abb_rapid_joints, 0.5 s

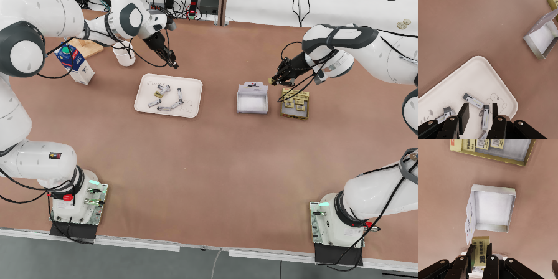R joints 11 5 10 -133 52 139 63, 491 -244 181, -1 55 -83, -99 -14 -8, 20. L joints 2 21 -27 -114 -26 133 34, 537 200 175, -14 -47 -87, -59 -67 45, 34. Camera -210 -8 1085, 41 2 -91, 9 -100 2
T_ROB_R: MoveAbsJ [10.6,4.9,9.6,-132.8,51.8,139.4,63.2], vmax, fine, tool0;
T_ROB_R: g_MoveTo 19.9;
T_ROB_L: MoveAbsJ [2.4,20.9,-27.1,-113.9,-26.0,133.4,34.3], vmax, fine, tool0;
T_ROB_L: g_MoveTo 34.2;

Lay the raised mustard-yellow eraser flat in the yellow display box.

T_ROB_R: MoveAbsJ [12.3,2.8,8.1,-138.1,27.4,144.7,88.8], vmax, fine, tool0;
T_ROB_R: g_MoveTo 0.7;
T_ROB_L: MoveAbsJ [-7.1,18.3,-20.0,-121.3,-6.5,139.7,15.2], vmax, fine, tool0;
